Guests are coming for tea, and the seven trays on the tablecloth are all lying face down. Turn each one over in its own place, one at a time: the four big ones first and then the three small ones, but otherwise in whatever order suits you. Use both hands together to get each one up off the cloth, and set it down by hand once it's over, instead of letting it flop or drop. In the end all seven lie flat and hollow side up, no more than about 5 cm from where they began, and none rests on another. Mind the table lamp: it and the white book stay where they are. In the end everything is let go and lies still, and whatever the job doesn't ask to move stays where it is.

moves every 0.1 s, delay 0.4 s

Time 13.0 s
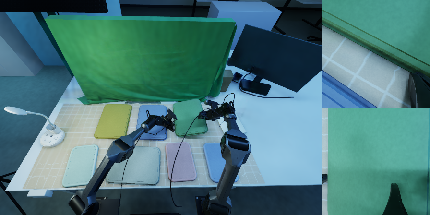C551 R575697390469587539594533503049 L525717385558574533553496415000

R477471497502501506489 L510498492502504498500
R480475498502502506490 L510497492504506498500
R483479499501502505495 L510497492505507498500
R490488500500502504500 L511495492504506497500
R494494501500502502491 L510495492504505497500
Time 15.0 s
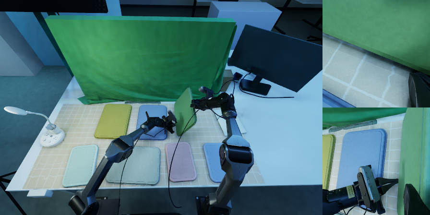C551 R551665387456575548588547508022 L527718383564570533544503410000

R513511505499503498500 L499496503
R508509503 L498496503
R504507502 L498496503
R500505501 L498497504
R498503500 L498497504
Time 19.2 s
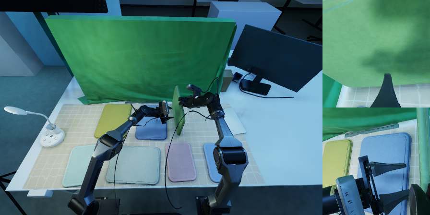C551 R532661388454572552586550507011 L520686390581547535514543411063

R501501500498502498500 L502505499504506501500
R500500500498502498500 L501513499500504501500
R500491501499503498500 L500516499498502502500
R500483501499502499500 L499516499497502502500
R503478503499502504500 L499515499497502502500
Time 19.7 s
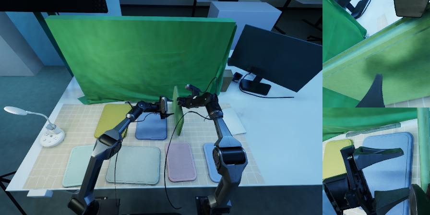C551 R529661387453572551586550508011 L521676392587537533506559420076

R505473506501502510500 L499515499497501502500
R512474510503502513500 L498515499497501502500
R517474513504503514500 L498513499497501502500
R520470514507503512500 L498511499
R520470513508503510505 L498507500
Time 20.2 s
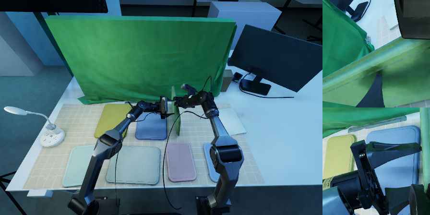C551 R524662386451575545585553505011 L521676392587537533505560420076

R518471511509502508505 L499502501
R518474511509503507500
R518476510508503506500
R519479509507503506500
R517479508507503505500
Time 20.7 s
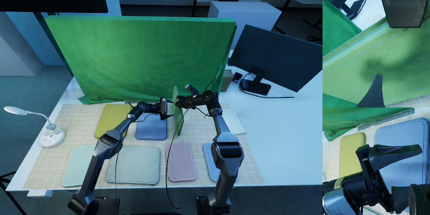C551 R526663388440568541576565501014 L521680391587539531503558418076

R515479507507503503500
R514477507507503501500
R513475506508503500500
R513473506508503500500
R513473507508503500500
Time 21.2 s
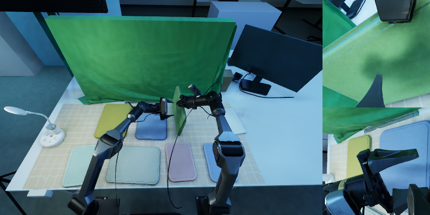C551 R528664389435564541571571501014 L521680391587539531503557418076

R511474505508503501500
R506478503506502501500
R503486502504501500500
R501494502
R501499502
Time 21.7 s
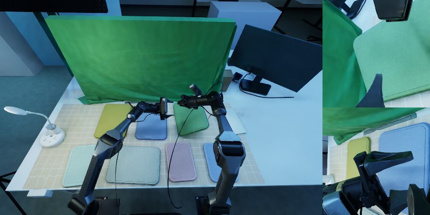C551 R531662390436563544571571502014 L521680391587539531503558418076

hold
hold
hold
hold
R514509502501501496509 L502505499497497500486
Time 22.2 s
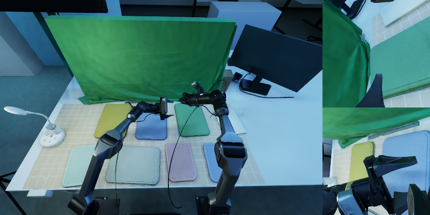C551 R531658391436561546570571504014 L521680391587539531503558418076

R526517502501501493509 L504509498493493500486
R527518502501501493505 L505510497492493500493
R529524500500500492513 L507509496492491500479
R531528500499500491512 L508508496491490500479
R535533500499499489506 L508509497490489500490
R527529500499499491500 L506506498493492500500
R527532500498499492512 L506507497493492500479
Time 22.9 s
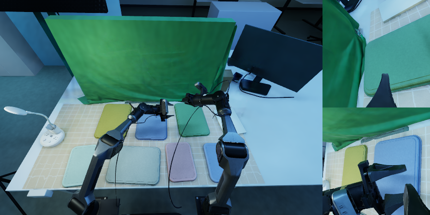C551 R539661392440563549574567505029 L521684391585542532508550414052

R529535500497499492511 L506509497492490500480
R534539500497499490506 L508511497490489500491
R526533499497499492500 L507507497493491500500
R526533498497498492509 L507508497493491500478
R527535498497497492509 L507512497492491501479
